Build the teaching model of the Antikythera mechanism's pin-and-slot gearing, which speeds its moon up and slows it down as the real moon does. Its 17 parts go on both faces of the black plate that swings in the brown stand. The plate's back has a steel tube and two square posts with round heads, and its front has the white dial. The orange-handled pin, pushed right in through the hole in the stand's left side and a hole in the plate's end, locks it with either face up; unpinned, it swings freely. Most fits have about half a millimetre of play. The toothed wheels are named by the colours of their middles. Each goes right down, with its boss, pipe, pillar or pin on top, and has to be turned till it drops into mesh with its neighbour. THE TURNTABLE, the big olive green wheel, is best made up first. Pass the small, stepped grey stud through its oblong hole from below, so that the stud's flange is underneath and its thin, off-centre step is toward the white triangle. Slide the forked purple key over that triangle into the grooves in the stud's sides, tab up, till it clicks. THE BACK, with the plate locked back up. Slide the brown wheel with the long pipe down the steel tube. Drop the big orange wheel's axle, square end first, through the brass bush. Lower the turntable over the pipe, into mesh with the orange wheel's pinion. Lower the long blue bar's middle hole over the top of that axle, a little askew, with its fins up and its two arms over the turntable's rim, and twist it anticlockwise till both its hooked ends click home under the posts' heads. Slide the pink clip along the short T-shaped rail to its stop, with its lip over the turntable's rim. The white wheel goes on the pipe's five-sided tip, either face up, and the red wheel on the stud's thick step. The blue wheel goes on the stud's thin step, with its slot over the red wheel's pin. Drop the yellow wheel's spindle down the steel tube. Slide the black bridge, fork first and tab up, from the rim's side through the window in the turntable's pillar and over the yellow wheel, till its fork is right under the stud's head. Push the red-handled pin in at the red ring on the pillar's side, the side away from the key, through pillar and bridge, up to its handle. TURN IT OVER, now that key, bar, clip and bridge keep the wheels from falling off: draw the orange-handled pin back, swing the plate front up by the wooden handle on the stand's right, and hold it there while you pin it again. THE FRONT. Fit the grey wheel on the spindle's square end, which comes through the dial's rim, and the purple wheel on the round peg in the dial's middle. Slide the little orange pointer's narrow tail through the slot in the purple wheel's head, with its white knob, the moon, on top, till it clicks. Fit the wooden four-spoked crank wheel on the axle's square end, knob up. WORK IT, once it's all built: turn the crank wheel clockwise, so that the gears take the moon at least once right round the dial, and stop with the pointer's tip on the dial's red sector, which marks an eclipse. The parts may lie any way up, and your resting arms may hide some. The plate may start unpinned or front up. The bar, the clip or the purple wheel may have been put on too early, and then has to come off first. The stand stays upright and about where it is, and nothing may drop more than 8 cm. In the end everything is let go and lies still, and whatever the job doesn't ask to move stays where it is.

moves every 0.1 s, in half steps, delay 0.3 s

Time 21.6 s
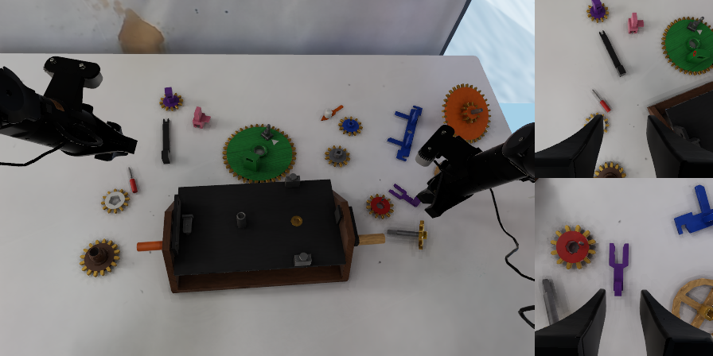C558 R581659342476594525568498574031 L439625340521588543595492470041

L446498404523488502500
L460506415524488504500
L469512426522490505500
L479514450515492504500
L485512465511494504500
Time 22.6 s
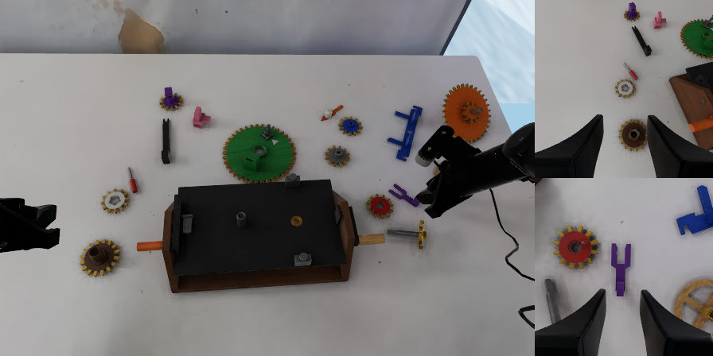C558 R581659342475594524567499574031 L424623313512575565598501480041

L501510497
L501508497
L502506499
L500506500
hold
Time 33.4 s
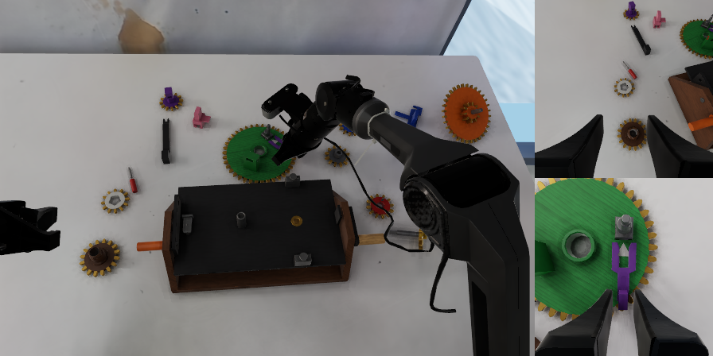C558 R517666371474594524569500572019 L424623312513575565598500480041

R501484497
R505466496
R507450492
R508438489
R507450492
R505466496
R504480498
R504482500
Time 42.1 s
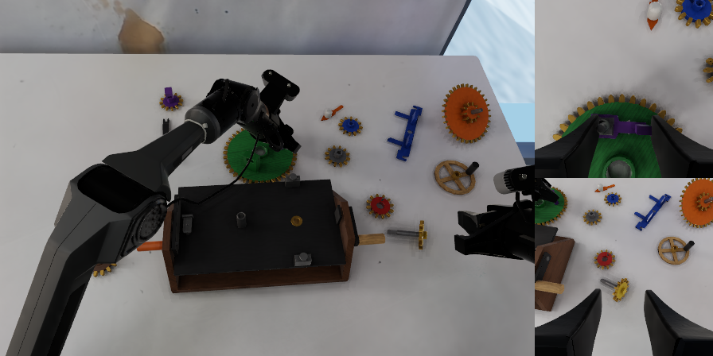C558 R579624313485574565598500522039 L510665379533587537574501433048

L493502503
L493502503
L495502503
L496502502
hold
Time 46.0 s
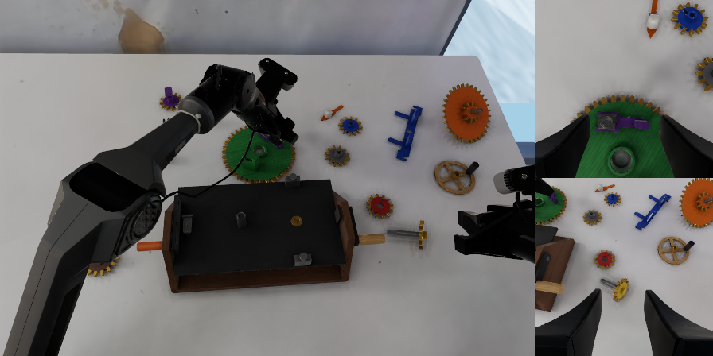C558 R579624313485574565598500522039 L509659379533587536574500432066

L500506500
L499506498
hold
hold
hold
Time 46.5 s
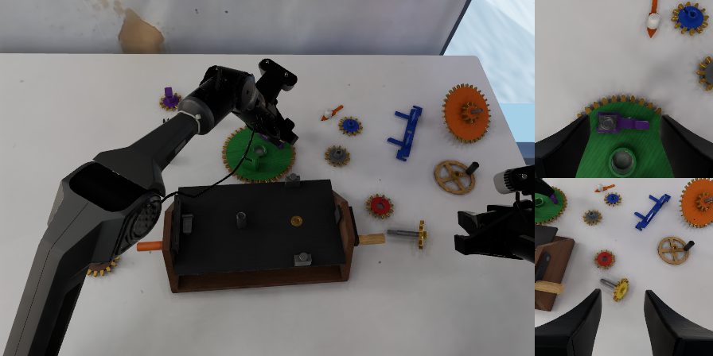C558 R579624313485574565598500522039 L509659380533587536573500432066

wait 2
L500510500
L500520500
L500524500
L501520502
L500520500498500501500
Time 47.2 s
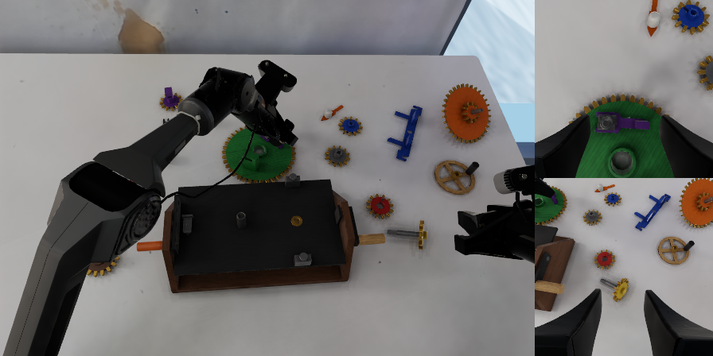C558 R579624313485574565598500522039 L509661379534587536573500432066

L500520500
L500520500
L500522500
L498524501499500503500
L497518499499500503489
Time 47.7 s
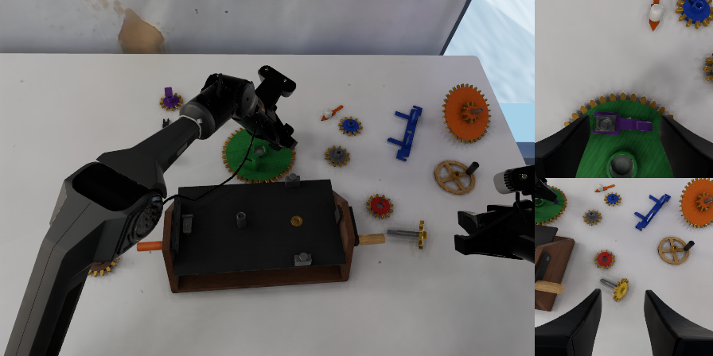C558 R579624313485574565598500522039 L509664380534587536573500432066

L499512498498500501489
L500506500498500501494
L500504500
hold
hold
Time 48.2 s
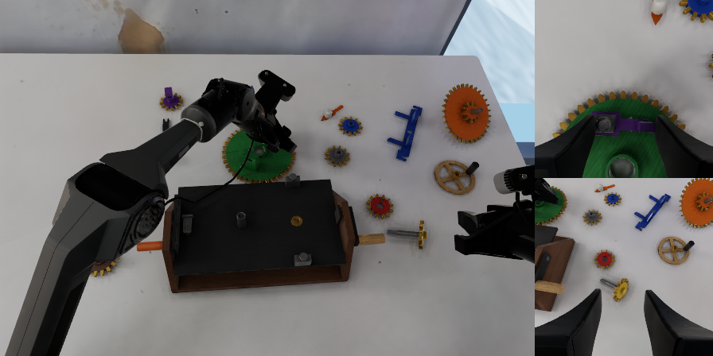C558 R579624313485574565598500522039 L509666379533587536573500432056

hold
hold
hold
hold
hold
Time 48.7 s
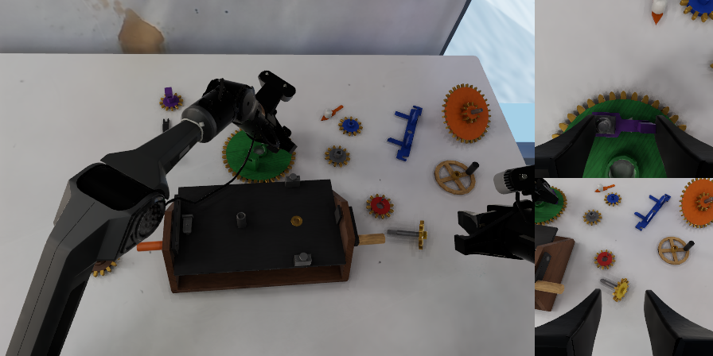C558 R579624313485574565598500522039 L509667380533587536573500432056

L500500500501500502490
L500500500501500502490
L500502500501500502493
L500502500500500500493
L498500501500500500493
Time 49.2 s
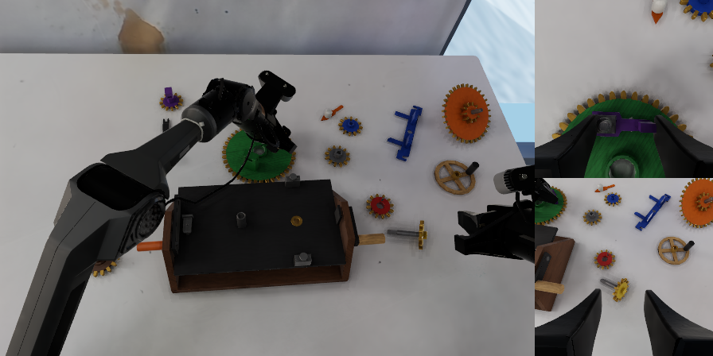C558 R579624313485574565598500522039 L509667379533588535573500432054

L500500500500500500504
hold
L500502500500500500490
hold
L500500500500500500504
hold
L500500500500500500514
L500500500500500500513
L500500500500500500508
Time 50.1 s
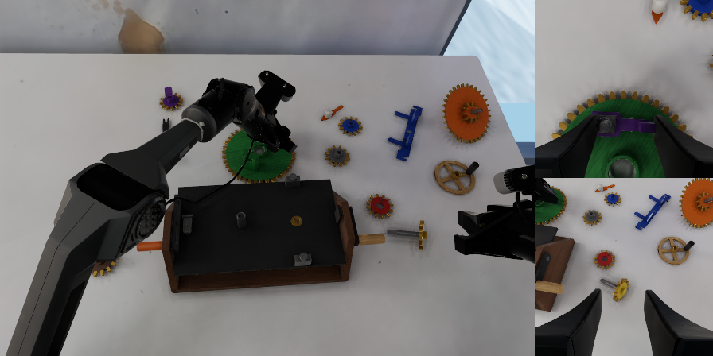C558 R579624313485574565598500522039 L509667380533588535573500432056

hold
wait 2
L500484500
L500470500
L500456500
L500448500
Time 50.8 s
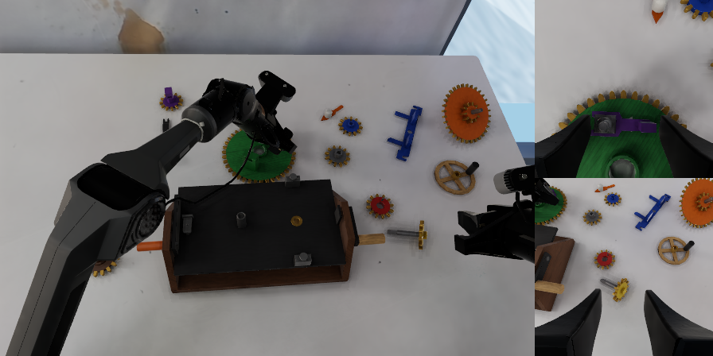C558 R579624313485574565598500522039 L509667379533588535573500432065

L500456500
L500470500
L500482500
L500488500
L500488500
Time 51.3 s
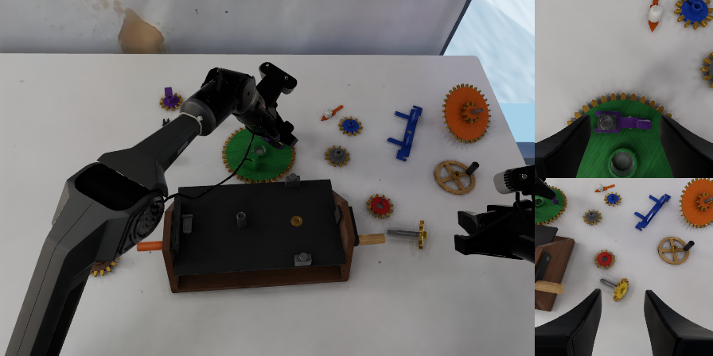C558 R579624313485574565598500522039 L509661379533588535573500432065

L500488500
L501488502
L501492502
L500496500
hold
hold
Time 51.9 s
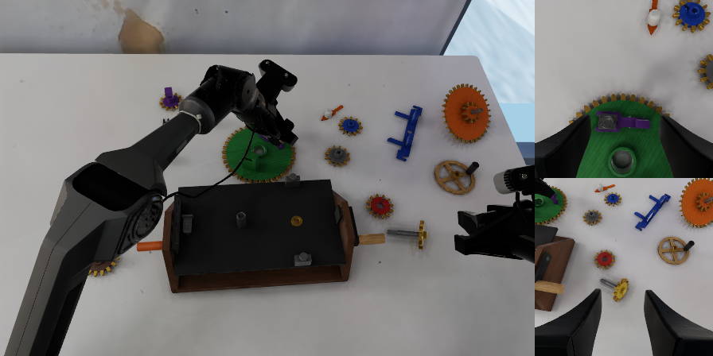C558 R579624313485574565598500522039 L509660379533588535573500432065

hold
hold
hold
L467474487495478498481
L434446474489454496481
L408430464488436493489
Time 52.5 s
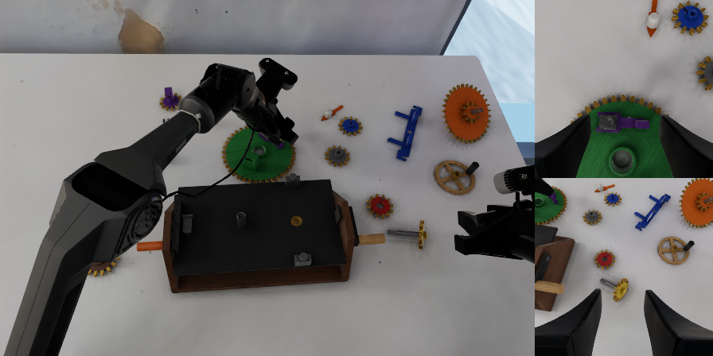C558 R579624313485574565598500522039 L509659380533588535573500432065

L398430462489430492500
L395450452489430492500
L396468443488430494500
L395484433487430495500
L392492427488430497500
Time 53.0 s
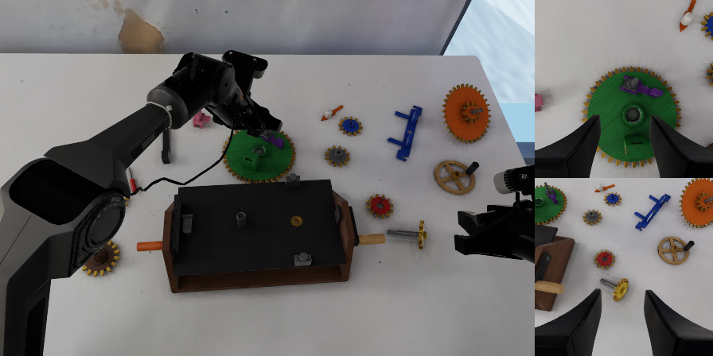C558 R579624313485574565598500522039 L492647371521590538594493466047

L392500421489430496500
L392508416492430497500
L394516413493430499500
L396524408494432501500
L400530406495434503500
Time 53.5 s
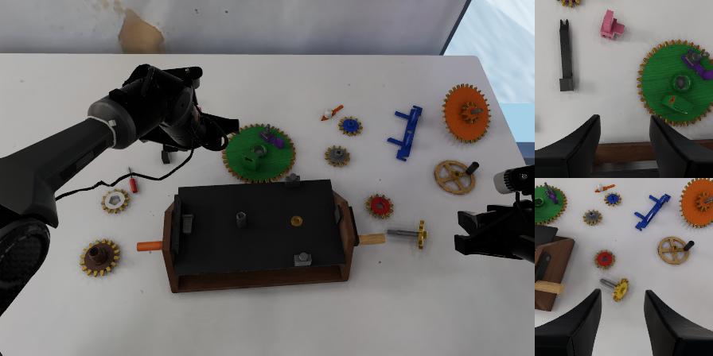C558 R579624313485574565598500522039 L469645354503594535598491516047

L403534402496436502500
L406536401497438504500
L410540399495440504500
L420538407496448506500
L428536414496454506500
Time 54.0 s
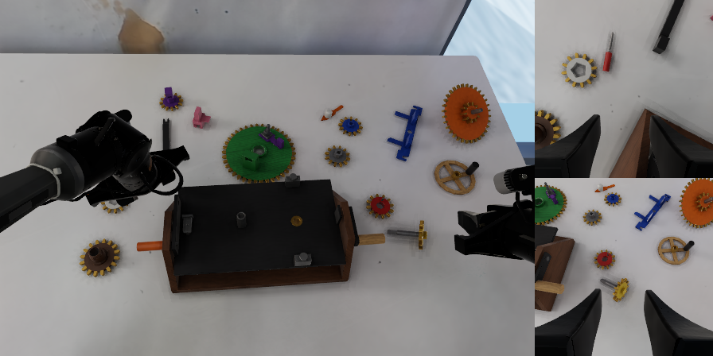C558 R579624313485574565598500522039 L448650332485595528580495559046

L442532430498464505500
L451530439498470505500
L466524456498478505500
L476518467498484505500
L486510485499492503500
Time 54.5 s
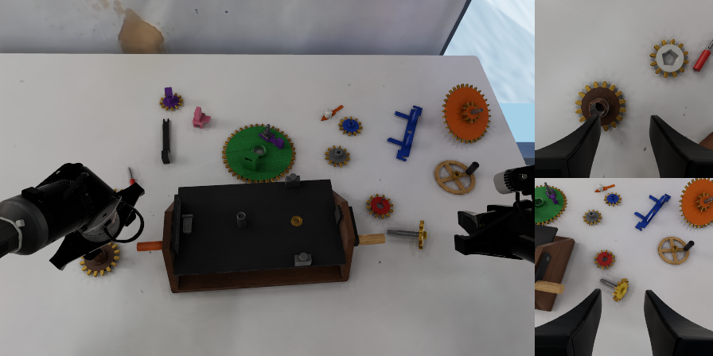C558 R579624313485574565598500522039 L434656315474595519558500582046

L492506493
L496504497
L497504499
L497504499
L497504499
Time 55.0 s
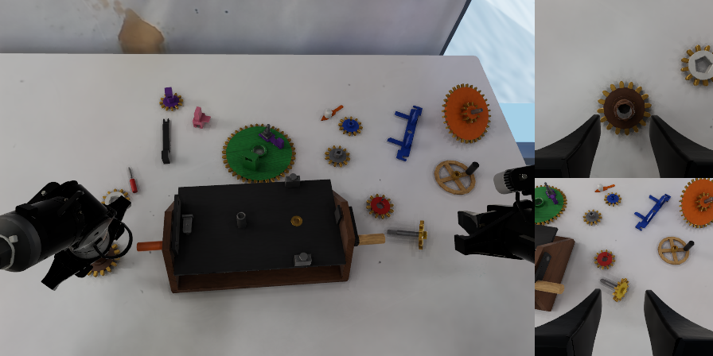C558 R579624313485574565598500522039 L431658311471594517552500585046

L497504499
L499504498
L499502498
hold
hold
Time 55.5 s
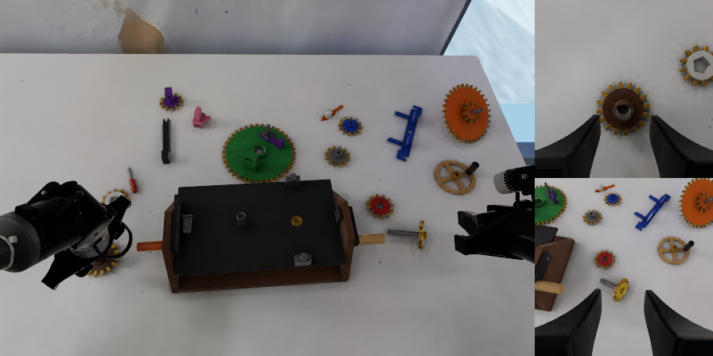C558 R579624313485574565598500522039 L431658311471594517552500585046

L497522499
L494540501
L493546503
L494542505
L496528506
L497518504
L499508503
hold
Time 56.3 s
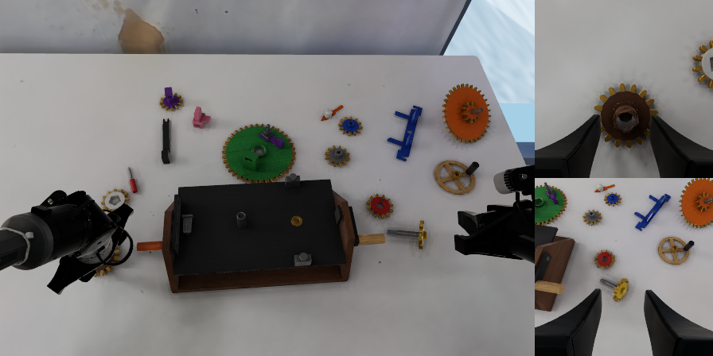C558 R579624313485574565598500522039 L430666311471594517552501585046

hold
hold
L499500498500498500468
L499500498500498500468
L499500498500500500481
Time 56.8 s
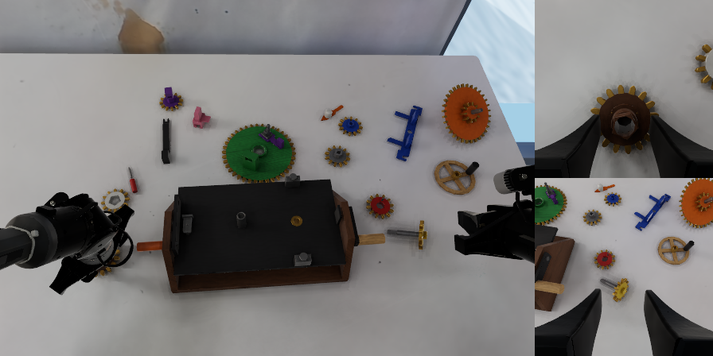C558 R579624313485574565598500522039 L429667312471594517552501585046

L500500500500500500491
L500500500500500500491
L500500500500500500491
L500482500
L500464500
L500450500
L501442502
L504456503
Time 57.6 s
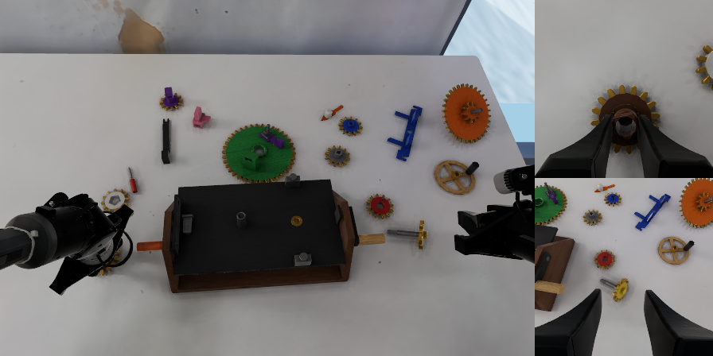C558 R579624313485574565598500522039 L429665311470594517552501585024

L504472503
L504484503
L504488505
L505490506
L505490506
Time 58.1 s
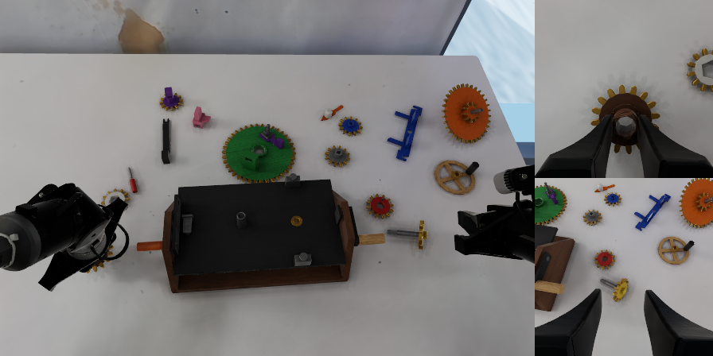C558 R579624313485574565598500522039 L429660311470594516552502585024

L503492505
L501494502
hold
hold
hold
